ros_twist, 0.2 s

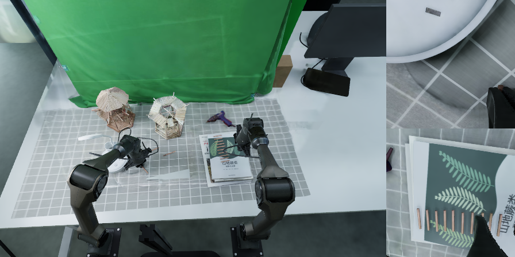R 357 -288 139, 14 1 -99, -97 -19 -14, 30. L 323 178 14, 0 0 -100, 67 -74 0, 3. Camera -111 -49 1025, 54 -3 -84, -2 -100 2

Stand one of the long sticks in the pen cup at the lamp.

right_twist: {linear: {x: 0.000, y: 0.000, z: 0.000}, angular: {x: 0.00, y: 0.00, z: 0.00}}
right_gripper: {position: 0.030}
left_twist: {linear: {x: -0.033, y: 0.056, z: 0.109}, angular: {x: -0.09, y: -0.62, z: -0.26}}
left_gripper: {position: 0.000}
